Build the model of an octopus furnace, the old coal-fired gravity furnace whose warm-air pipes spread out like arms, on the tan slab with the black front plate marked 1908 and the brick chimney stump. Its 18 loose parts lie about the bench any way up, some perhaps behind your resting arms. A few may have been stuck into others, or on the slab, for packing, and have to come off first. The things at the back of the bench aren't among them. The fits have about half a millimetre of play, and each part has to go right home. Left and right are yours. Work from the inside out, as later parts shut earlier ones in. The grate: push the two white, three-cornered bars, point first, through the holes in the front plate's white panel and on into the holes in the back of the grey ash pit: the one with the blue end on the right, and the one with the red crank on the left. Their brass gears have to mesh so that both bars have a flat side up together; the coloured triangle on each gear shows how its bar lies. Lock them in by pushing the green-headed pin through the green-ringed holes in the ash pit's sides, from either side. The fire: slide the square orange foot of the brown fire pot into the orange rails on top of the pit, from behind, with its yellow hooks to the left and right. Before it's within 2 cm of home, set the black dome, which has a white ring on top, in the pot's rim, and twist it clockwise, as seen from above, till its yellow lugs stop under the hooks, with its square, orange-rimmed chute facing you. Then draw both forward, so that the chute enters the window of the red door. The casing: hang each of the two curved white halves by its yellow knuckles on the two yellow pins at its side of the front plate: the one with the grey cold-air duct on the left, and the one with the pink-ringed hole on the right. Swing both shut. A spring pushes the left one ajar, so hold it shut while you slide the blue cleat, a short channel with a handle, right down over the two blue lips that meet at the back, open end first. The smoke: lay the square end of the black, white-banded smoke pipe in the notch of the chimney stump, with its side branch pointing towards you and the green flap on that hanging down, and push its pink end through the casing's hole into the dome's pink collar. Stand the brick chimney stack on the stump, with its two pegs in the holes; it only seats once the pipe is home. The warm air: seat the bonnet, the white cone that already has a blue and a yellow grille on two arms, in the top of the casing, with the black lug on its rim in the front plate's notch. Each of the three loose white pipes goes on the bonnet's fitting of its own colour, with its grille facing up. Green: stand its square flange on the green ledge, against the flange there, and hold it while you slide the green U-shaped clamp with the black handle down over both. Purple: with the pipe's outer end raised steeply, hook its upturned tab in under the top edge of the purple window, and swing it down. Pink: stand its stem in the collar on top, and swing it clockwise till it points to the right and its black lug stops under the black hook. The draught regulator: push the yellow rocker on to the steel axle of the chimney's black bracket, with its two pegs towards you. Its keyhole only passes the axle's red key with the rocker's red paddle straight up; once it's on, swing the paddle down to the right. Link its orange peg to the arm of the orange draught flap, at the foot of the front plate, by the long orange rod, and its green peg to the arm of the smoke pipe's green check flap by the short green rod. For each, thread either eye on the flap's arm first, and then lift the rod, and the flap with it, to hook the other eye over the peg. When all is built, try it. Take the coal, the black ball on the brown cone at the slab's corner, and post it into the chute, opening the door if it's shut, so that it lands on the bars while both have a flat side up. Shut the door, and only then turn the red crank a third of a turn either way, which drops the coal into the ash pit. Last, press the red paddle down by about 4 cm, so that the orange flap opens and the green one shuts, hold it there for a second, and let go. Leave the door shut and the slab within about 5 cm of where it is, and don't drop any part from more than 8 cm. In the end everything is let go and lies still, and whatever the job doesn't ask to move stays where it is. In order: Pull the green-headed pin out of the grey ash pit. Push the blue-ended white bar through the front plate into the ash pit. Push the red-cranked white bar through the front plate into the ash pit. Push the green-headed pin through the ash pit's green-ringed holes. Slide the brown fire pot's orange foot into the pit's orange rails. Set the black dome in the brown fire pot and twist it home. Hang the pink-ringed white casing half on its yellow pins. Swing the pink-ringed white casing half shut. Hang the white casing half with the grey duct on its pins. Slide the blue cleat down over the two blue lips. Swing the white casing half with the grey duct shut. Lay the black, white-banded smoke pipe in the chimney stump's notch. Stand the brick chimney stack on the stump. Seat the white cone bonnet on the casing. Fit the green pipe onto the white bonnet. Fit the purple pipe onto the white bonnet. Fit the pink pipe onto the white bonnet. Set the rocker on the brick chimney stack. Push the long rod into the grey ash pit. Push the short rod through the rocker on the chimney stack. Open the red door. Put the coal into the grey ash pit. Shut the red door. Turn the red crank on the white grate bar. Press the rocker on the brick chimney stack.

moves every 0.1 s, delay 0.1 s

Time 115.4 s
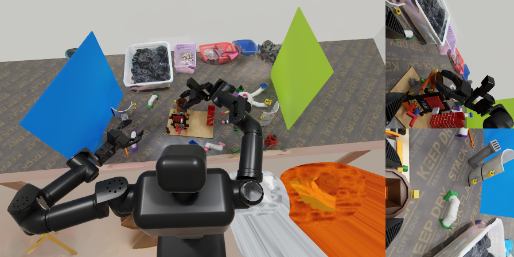C560 R477767449421561509511500599070e556697369 L428742396556523580576525440077e361694276

R500500498
R500500497
R500500497
R500500497
R500500497
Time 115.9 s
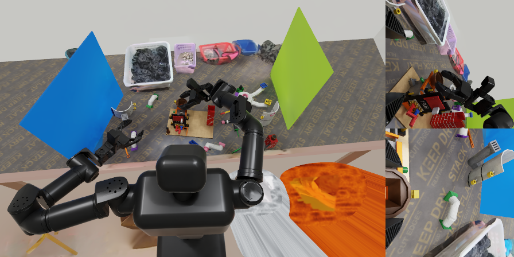C560 R477767448421561509511500599070e557696369 L428742396556523580576525440077e361694276

R500500496
R500500496e508502499
R500500495e509502499
R499500494
R498500494
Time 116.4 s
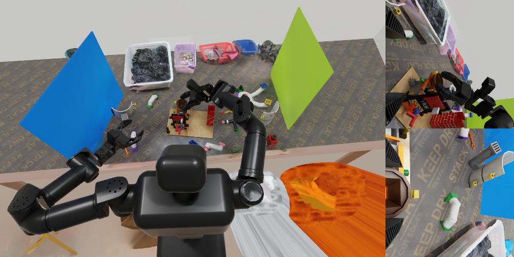C560 R477767446422561509511499599070e560695369 L428742396556523580576525440077e361694276

R499500494
R499500493
R499500494
R499500494
R499500493
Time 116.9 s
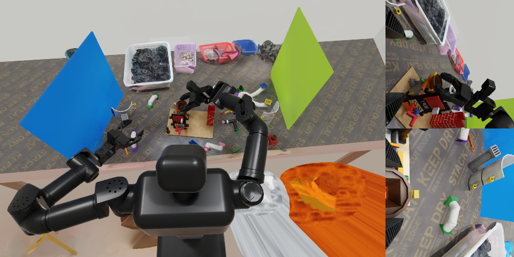C560 R477767444422561509511499599070e562694369 L428742396556523580576525440077e361694276

R499500494
R499500494
R499500493e508502499
R499500493e508502499
R498500494
